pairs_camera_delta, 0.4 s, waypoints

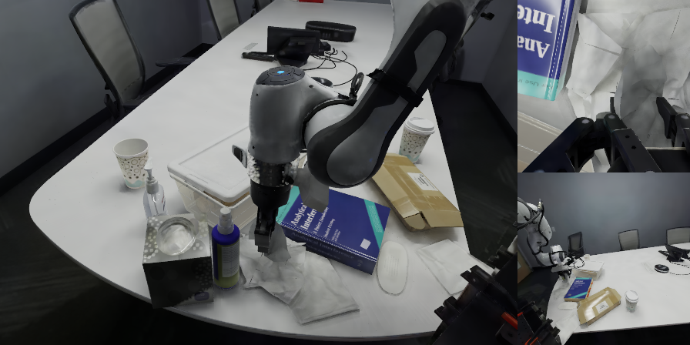R 14 136 694, -4 80 59, -19 57 -80, 40. Camera 589, 5 -81 -59

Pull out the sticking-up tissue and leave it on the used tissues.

rotation rx=-0.3 ry=+0.0 rz=-0.1 grip=+39
